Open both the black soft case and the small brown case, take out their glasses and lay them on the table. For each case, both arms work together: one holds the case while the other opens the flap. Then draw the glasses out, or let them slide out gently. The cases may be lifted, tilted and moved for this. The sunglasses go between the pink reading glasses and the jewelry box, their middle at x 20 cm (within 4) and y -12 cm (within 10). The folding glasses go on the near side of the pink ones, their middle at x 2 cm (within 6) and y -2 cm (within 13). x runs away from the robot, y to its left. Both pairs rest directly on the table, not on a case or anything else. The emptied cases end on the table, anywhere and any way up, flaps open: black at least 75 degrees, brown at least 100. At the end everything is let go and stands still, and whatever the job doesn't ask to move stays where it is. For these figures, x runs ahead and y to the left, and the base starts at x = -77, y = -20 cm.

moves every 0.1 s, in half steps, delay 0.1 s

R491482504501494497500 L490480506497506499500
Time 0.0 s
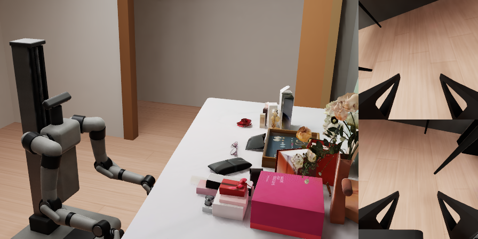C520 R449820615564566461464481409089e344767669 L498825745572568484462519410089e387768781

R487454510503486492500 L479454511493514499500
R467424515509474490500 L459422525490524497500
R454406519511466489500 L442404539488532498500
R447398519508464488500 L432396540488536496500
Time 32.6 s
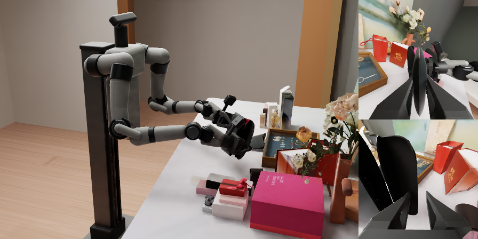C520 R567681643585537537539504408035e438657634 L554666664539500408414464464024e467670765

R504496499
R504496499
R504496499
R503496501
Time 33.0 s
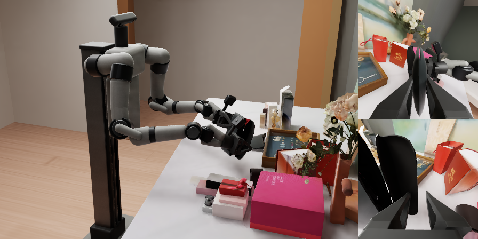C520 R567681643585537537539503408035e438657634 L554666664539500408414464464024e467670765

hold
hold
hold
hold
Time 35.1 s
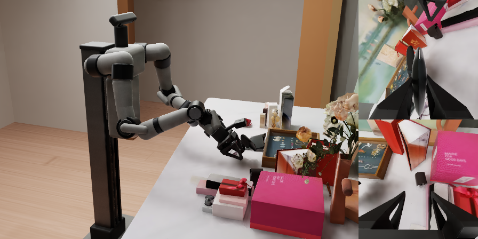C520 R557678615571569484479499402059e446657639 L550681669574532441442576469024e480659773

R520536485 L509516505551488451500e511504463
R517534489e516500517 L503526497543500478500
R513526499e515504522 L503532490536510503500
R510512509506500500500 L517522495535510505500
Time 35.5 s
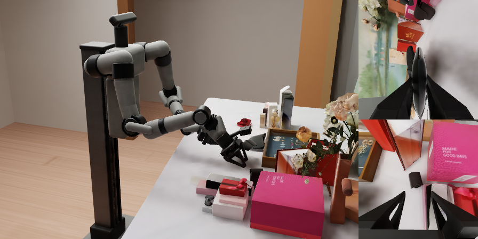C520 R560684611568571480475497403059e450656641 L549689669582533453461592497024e484658768

R500508500 L518526497538508504500
R496502495 L511526495532508511500
R497502497 L514514492525506514500
R496502495 L520494490518504517500
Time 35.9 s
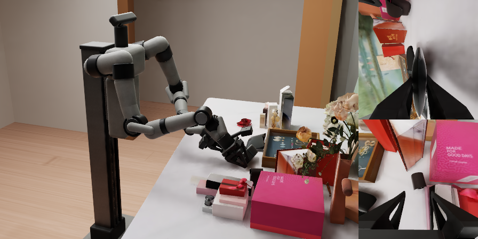C520 R561685612568571482475499403059e451657643 L551697670575551458454586523024e492651766

R497502497 L515490490515502520500
L511490491513500523500
L511488491513500523500
L511486491509500516500
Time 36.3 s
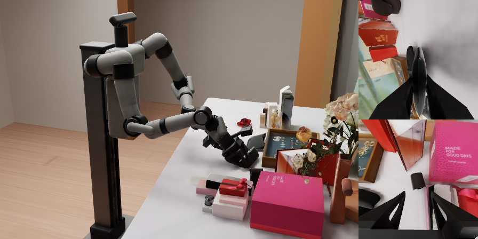C520 R561685612568571481475499403059e451657643 L553697668565566464442575532025e498645763

L510488494506500510500
L506496498503498507500
L504496498
L498492501498500496500
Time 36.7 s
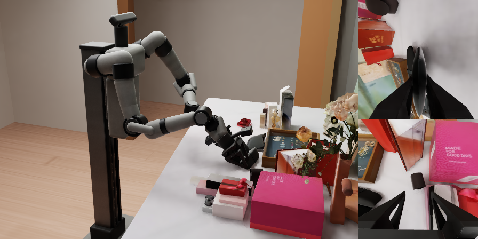C520 R561685612568571482475499403059e451657643 L554696667561572466437569535025e501641762

L493486505497500493500
L487476510492500486500
Re502504510 L484472513490500480500
Re502504510 L484482515491498484500
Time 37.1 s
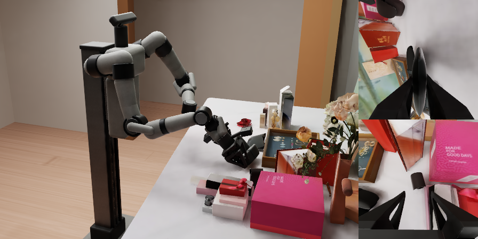C520 R561685612568571481475499403059e451657643 L552692667565566463442575532025e500641763

L486488512495498489500
R502496504 L494490507497500493500
R503496501 L499494503
R503496501
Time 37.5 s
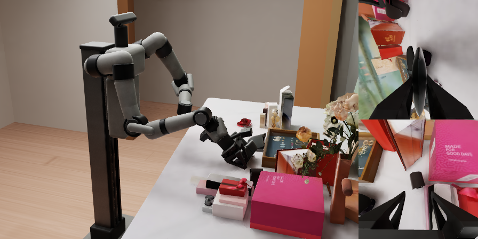C520 R560686611568571481475499403059e451657644 L550690669569561462446579529025e498643766

L502496499
L502496499
L502496499
hold
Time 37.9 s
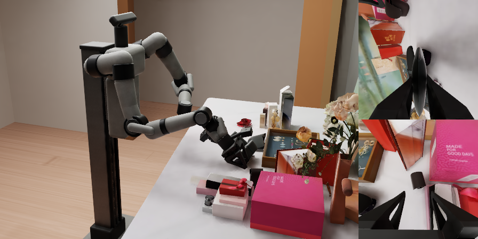C520 R561686612568571482475500403059e451657644 L550690670570561462447579529025e498643766

hold
hold
L482494499
L464490495
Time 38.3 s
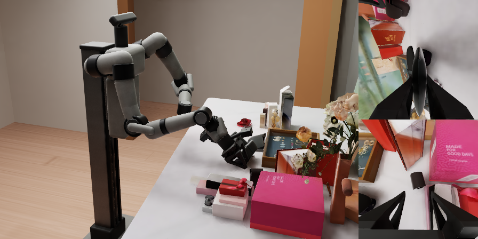C520 R561686612568571482475499403059e452657644 L550690669570560462447580529025e498643766

L432494491
L416494491500504500500
L404504483496516495500
L410516485492526490500
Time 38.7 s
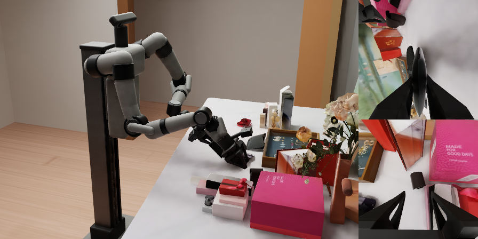C520 R561686612568571482475499403059e452657644 L536690668569559459449580531025e496644766

L409534489492528490500
L406548497494528491500
L431542496496520495500
L461538501499512498500
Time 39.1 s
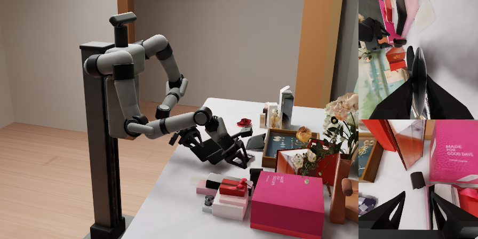C520 R561686612568571482475499403059e452657644 L518695665564551443461586534025e491647770

L487524501
L496518502
L501510502
L500504500
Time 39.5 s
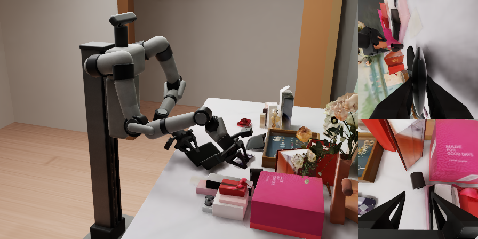C520 R561686612568571482475499403059e452657644 L515699665562550440464586535025e489649771

hold
hold
R508506499 L498500501500500500520
R517514500 L498500501500500500520
